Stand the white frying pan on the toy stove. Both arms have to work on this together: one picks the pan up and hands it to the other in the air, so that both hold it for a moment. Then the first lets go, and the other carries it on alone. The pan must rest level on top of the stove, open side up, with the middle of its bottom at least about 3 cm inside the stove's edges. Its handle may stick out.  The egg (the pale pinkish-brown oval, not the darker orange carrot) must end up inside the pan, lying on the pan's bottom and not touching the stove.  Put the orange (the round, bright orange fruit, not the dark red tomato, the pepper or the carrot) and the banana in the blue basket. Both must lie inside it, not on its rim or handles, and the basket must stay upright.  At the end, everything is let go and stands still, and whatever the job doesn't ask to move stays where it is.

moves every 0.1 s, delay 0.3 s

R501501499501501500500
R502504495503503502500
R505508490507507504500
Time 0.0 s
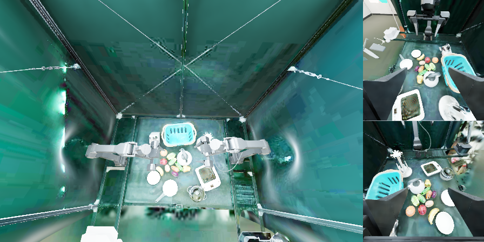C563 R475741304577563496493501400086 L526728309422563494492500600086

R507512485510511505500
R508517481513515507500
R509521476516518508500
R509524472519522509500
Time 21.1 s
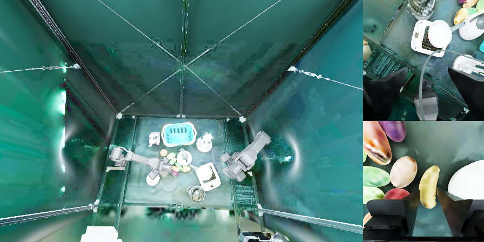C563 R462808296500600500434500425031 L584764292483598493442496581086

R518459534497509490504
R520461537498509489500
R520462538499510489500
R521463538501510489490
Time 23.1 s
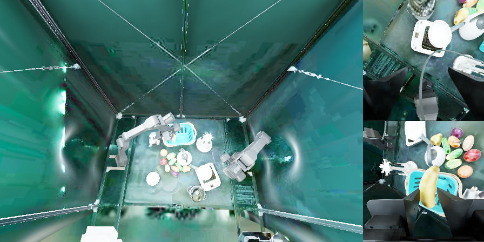C563 R490754348548588494414545474031 L584764292483598493442496581086

R541571529500505503500
R546599535500507503490
R540608533500507503490
R528596526500507502490
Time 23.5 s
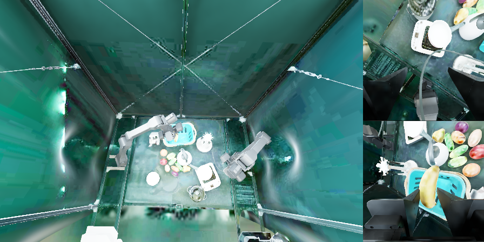C563 R496763352547588493414544476031 L584764292483598493442496581086

R514565515500504501504
R504527505
R501504502
R500499500500500500490
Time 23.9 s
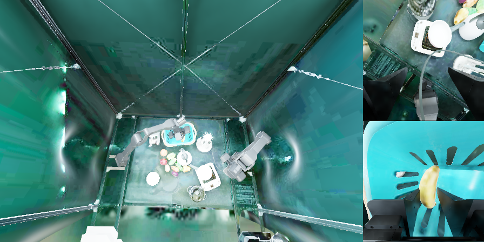C563 R509805364542590488410540484031 L584764292483598493442496581086

hold
hold
R500499500500501500504
hold
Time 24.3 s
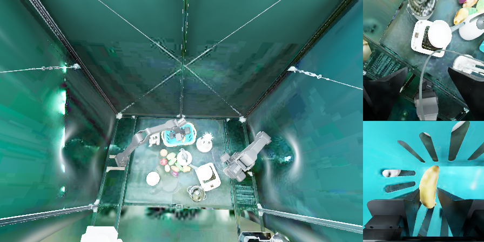C563 R509806364542590488410540484031 L584764292483598493442496581086

hold
R500501500500500500490
hold
hold
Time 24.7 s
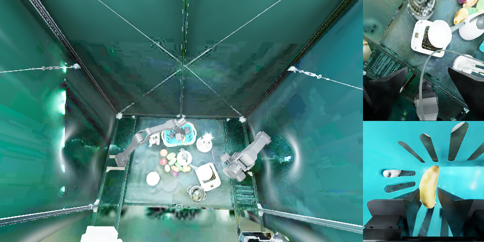C563 R509806364542590488410540485031 L584764292483598493442496581086

hold
R501500500500500500504
R501504500
R501509500500500500490
R500507500500500501514
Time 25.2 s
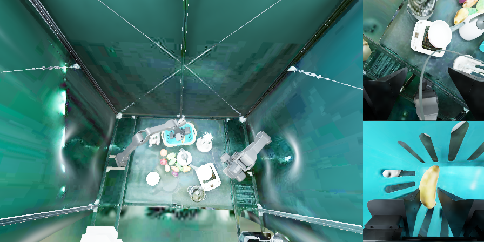C563 R509806364542590488410540485031 L584764292483598493442496581086

R500502499500500501510
R500499499500500500506
R500498501
R500485499501500499500
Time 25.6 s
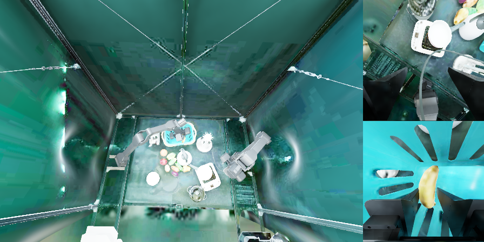C563 R509809364542590488410540485040 L584764292483598493442496581086

R499471498502500497500
R498455498502500495500
R498446498503500495500
R498443498503500495500
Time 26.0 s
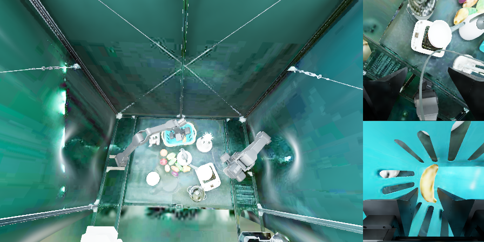C563 R509803364543590489410541485041 L584764292483598493442496581086

R497443498503500495500
R491448496503500496526
R486452493503500497526
R492474496508496498513
